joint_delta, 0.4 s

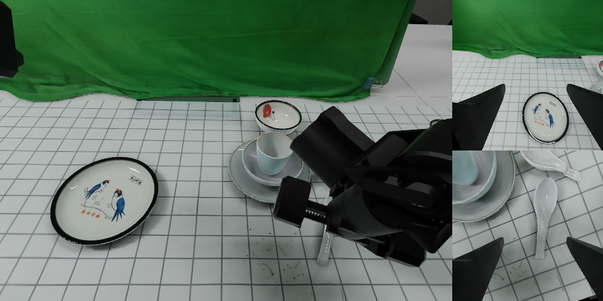R joints 38 91 59 -47 15 58, 271 -145 58, 31 -10 -94, -36 -93 -3, 85. L joints 1 71 79 -47 0 0, 356 303 287, 77 1 -64, 1 -100 1, 84. Camera 96 35 426, 68 -4 -74, -2 -100 3

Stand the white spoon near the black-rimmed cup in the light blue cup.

R509488479486518554499
